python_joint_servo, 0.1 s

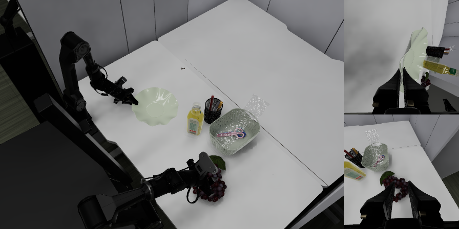R joints -3 53 -27 -2 22 2, 264 -329 219, 76 -6 -65, -10 -100 -2, 32. L joints 12 100 -11 57 -45 -95, 253 230 49, 56 -49 -67, 51 -44 74, 5. Camera -105 -611 1259, 32 46 -83, 82 -57 0
right.servo_j([-0.046, 0.923, -0.477, -0.031, 0.390, 0.035])
right.gripper.move(0.032)
left.servo_j([0.204, 1.747, -0.194, 0.994, -0.792, -1.662])
left.gripper.move(0.005)

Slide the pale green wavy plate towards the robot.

left.servo_j([0.236, 1.783, -0.165, 0.963, -0.856, -1.599])
left.gripper.move(0.000)
